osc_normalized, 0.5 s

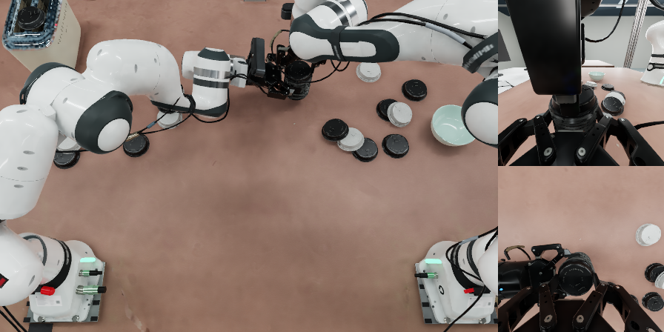R 553 -121 140, -1 0 -100, 2 -100 0, 76. L 552 -129 101, 1 -97 -22, -100 -2 0, 84. Camera -97 15 1034, 36 1 -93, 0 -100 -1

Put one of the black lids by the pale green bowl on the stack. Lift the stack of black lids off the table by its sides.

[0.000, 0.002, 0.004, 0.000, 0.000, 0.000, 0.07, -0.004, 0.004, 0.003, 0.000, 0.000, 0.000, -0.64]
